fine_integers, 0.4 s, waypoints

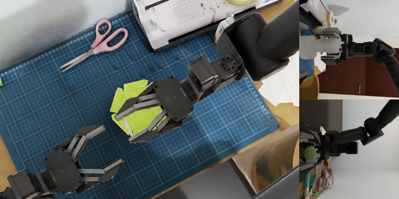R 271 25 200, 0 100 0, 100 0 0, 42. L 262 72 165, 0 -100 0, -100 0 0, 68. Camera 172 37 836, 19 -11 -98, -51 -86 0
27054,2466,19964,-12070,-12083,-12084,4164,26178,7159,16471,12106,-12092,12037,6792

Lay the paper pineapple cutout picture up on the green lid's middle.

26991,2528,19925,-12099,-12113,-12033,3503,26298,15220,21471,12151,-12088,12130,6776
